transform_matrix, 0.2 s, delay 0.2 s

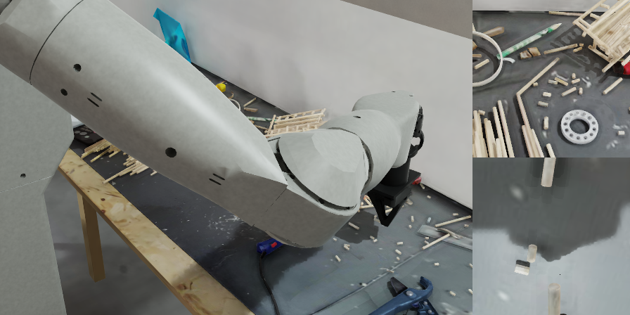R 629 -297 48, 0 -1 -100, 97 22 0, 4. L 450 233 163, 94 -2 -34, -2 -100 1, 89. Camera -136 -877 703, 51 70 -49, 81 -59 0
right matrix: -0.225 0.974 0.003 0.629 0.974 0.225 -0.006 -0.297 -0.006 0.002 -1.000 0.048; gripper: 0.004
left matrix: 0.345 -0.021 0.938 0.450 0.003 -1.000 -0.023 0.233 0.939 0.011 -0.345 0.163; gripper: 0.089

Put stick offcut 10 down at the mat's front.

right matrix: -0.226 0.974 0.003 0.589 0.974 0.226 -0.002 -0.266 -0.002 0.003 -1.000 0.066; gripper: 0.000
left matrix: 0.345 -0.021 0.938 0.449 0.003 -1.000 -0.023 0.234 0.939 0.011 -0.345 0.165
